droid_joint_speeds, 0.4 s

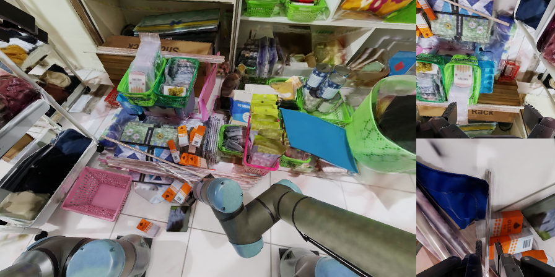R joints 126 -89 145 -172 -83 -15, 250 84 71, 26 36 -90, -80 60 0, 18. L joints 91 -110 87 -101 -91 1, 440 441 551, 55 0 -84, -1 100 0, 87. Camera 77 0 750, 51 6 -86, 7 -100 -3

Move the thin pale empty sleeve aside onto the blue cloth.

[0.00, 0.04, 0.00, -0.04, 0.00, 0.00, 0.80, 0.00, 0.00, 0.00, 0.00, 0.00, 0.00, 0.00]
